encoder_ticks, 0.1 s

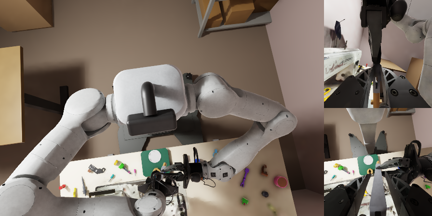R joints -144 62 148 -113 35 -18 63, 268 -6 240, -24 17 -96, 16 98 13, 41. L joints 45 -27 -3 -104 -75 -23 -55, 263 3 218, -9 -99 12, -96 12 26, 16. Camera 113 18 1047, -16 2 -99, 14 99 0
411,2759,3730,768,2446,1841,2766,41,2564,1745,2017,859,1197,1786,1426,16

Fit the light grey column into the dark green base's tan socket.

410,2758,3730,768,2446,1842,2766,35,2564,1745,2017,859,1197,1786,1426,0
